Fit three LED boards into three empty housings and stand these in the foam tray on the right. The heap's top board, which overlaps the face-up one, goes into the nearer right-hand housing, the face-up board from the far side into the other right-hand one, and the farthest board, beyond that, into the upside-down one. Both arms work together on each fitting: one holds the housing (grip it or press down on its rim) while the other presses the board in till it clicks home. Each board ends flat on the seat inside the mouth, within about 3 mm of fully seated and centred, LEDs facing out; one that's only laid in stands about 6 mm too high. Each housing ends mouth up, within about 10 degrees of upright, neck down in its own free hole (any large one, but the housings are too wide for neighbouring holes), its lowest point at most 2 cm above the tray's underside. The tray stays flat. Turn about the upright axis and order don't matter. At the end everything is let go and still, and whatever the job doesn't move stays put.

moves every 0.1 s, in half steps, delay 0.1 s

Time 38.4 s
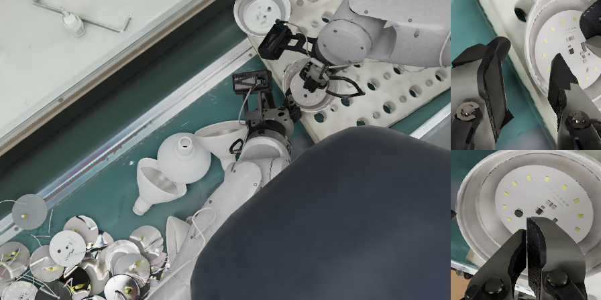C581 R541736321483598489554518582000e624654304 L529734318524558578592461500024e469693202

R506500502492518506500 L508524521
R506502502495510503500 L504512514
R506502502492510503500 L502508513
R501500501490514505500 L502506515
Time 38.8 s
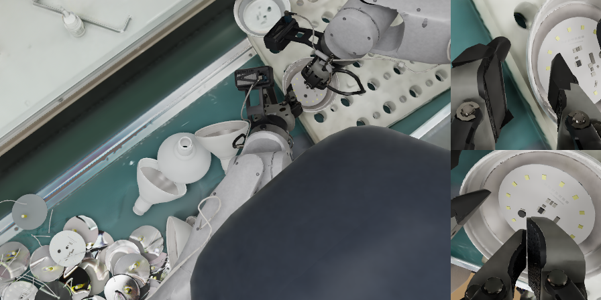C581 R541735321478596485561525575000e626653304 L530738320524558578592461501024e472693205

R504502504493514505500 L504506517
R506502502495510503500 L502506513
R506502502496506502500 L501504508
R503500503493510505500 L501504508
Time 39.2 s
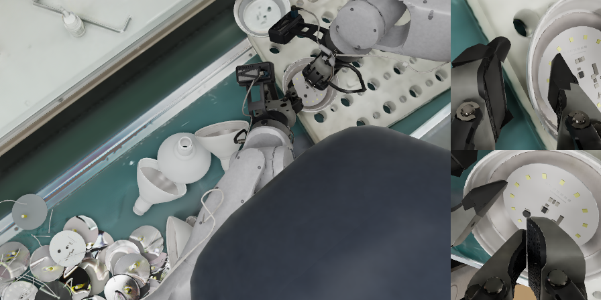C581 R541735321474595483565530569000e627652303 L531739323524558578592461501024e474693206

R503500500490516505500 L501502511
R506502502490516505500 L502502513
R504502501493510505500 L502502510
R506502502495510503500 L502500504
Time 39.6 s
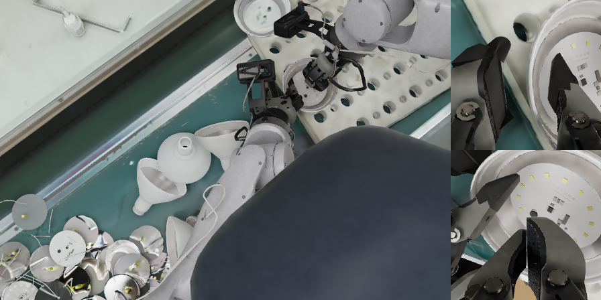C581 R541735321468593480570538561000e628650302 L531740324524558578592461501024e475692208

R504500501490514505500
R504502504495510503500 L499498501501500499477
R504504504 L499498501501500499477
L499498501500500500488
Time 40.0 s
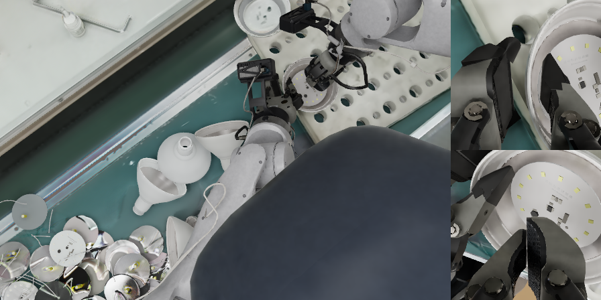C581 R541735321465591478573541555000e629649302 L531740325525558578592460501007e475692208

L500500500500500500495
L499500501500500500495
L499498501500500500495
hold
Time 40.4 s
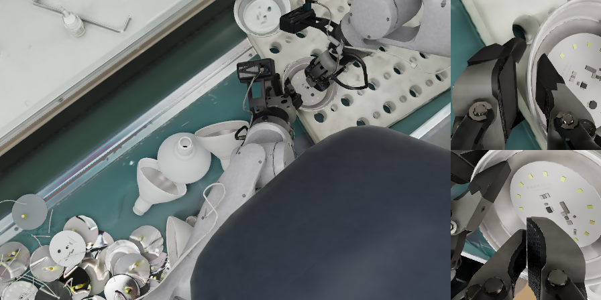C581 R541735321465591478573541555000e629649302 L531740325524558578592460501007e475692208

hold
hold
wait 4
R501508501
R503516503
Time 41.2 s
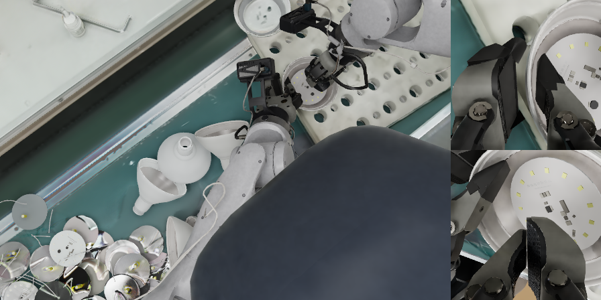C581 R541735321465591479573541555000e629650302 L531740325525558578592460501007e475692208

R501528501
R501534499
R500528497
R500522497
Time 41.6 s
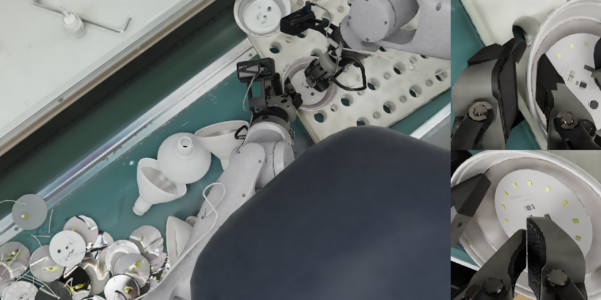C581 R542741322465591479573541555000e628652302 L531740325525558578592460501007e475692208

R499518499
R498516496
R498514496
R498514496
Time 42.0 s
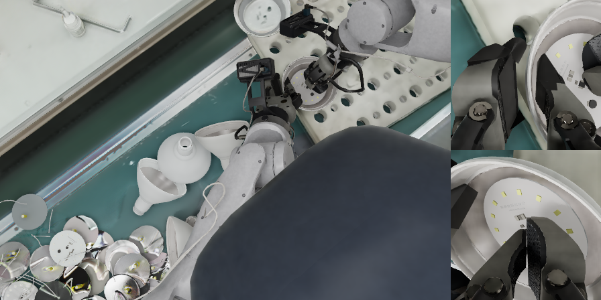C581 R542743322465591479573541555000e628653302 L531740325524558578592460501007e475692208

R500512497
R500510497
R500508497
R500508497
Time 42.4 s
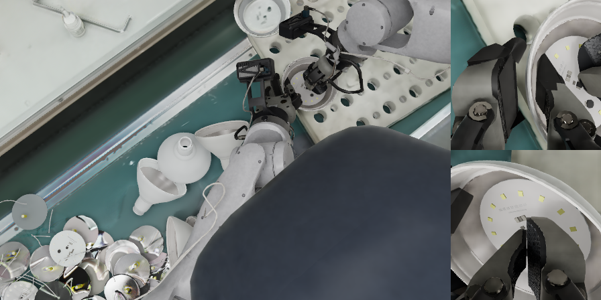C581 R542744322464591479573541555000e627654302 L531740325524558578592460501007e475692208

R500508497
R500508497
R500496497
R500484497
R500468497
R499456501
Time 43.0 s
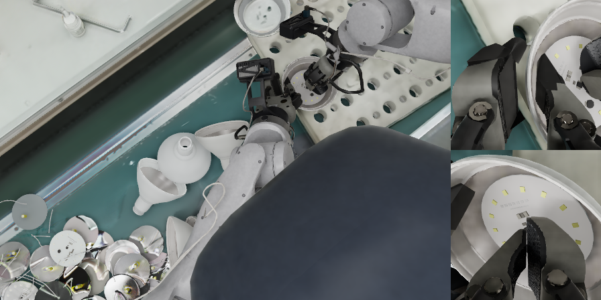C581 R542742321465591478573541555000e628652302 L531740325524558578592460501007e475692208

R497460503
R497466503
R499480501
R499492501
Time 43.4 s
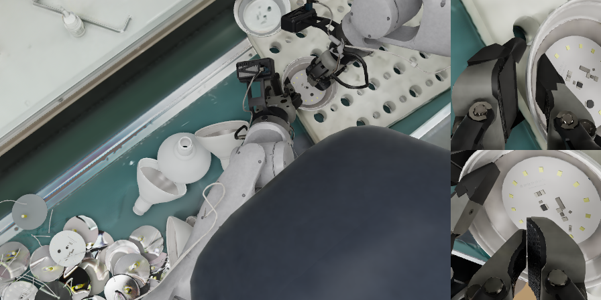C581 R542736322465591479573541555000e629649302 L531740325524558578592460501007e475692208

hold
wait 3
R499496499 L500502500500500500519
R499494499 L500502500500500500519
R500492500 L496492486500500500514
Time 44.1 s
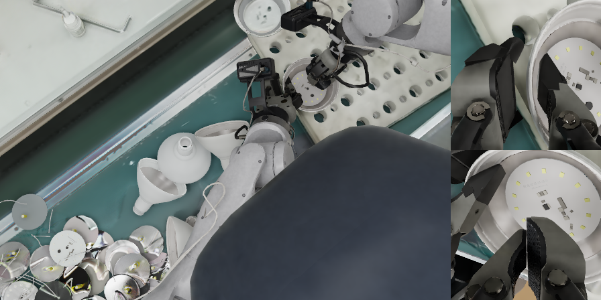C581 R542735322465591478573541555000e629649302 L531740325525558578592460501022e474692207

R500490500 L491484474
R499490501 L478474462
R499488501 L466468454
R493488499500504497500 L451466465499500501540
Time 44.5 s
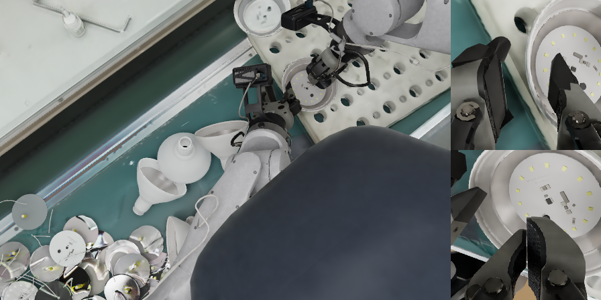C581 R542733321465591478573541555000e629649302 L527734318525558578592460501024e469693203

R486488495498508496500 L442470478497498503540
R475486489496510496534 L433468489496498504540
R472486486496512496534 L434468487497498503531
R466486484496514496526 L431470490497498503519e462492480
